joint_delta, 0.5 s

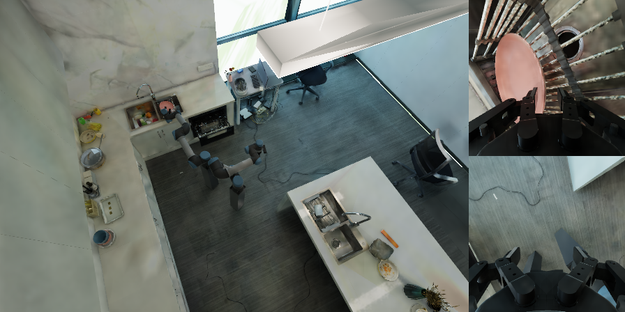R joints -204 -117 112 -85 -91 18, 327 -255 699, 0 -2 -100, -67 -74 2, 85. L joints -107 -11 29 -147 -99 123, 215 1253 365, 33 54 -77, -69 -41 -59, 32. Camera -727 -806 2987, 35 29 -89, 64 -77 0

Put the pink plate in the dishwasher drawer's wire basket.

L498509487504501498468
